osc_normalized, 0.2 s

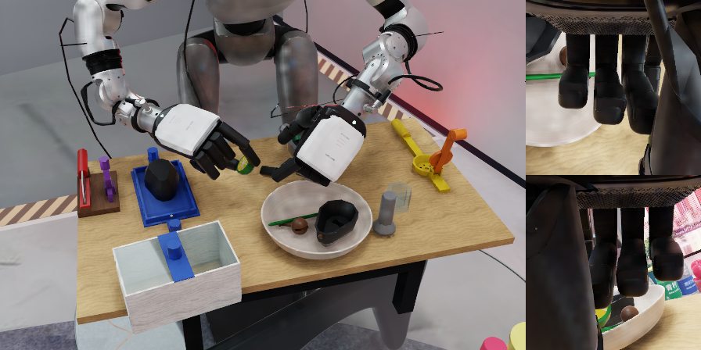R 153 -83 258, 11 71 -69, 77 38 52, 37, tips 6 83 207, -10 172 199, -14 78 131, -32 79 122, -51 87 115. L 170 -29 279, -76 -60 -25, -65 65 40, 54, tips -53 -82 192, -71 -187 184, -50 -79 119, -66 -78 108, -83 -83 96. Camera 949 -281 874, -76 22 -62, 28 96 0

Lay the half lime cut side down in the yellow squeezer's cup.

[0.016, -0.002, 0.012, 0.099, 0.010, -0.093, 0.38, 0.000, 0.000, 0.000, 0.000, 0.000, 0.000, 0.000, 0.000, 0.000, 0.000, 0.000, 0.000, 0.000, 0.000, 0.000, -0.001, -0.034, -0.026, 0.022, 0.070, 0.019, -0.19, 0.000, 0.000, 0.000, 0.000, 0.000, 0.000, 0.000, 0.000, 0.000, 0.000, 0.000, 0.000, 0.000, 0.000, 0.000]
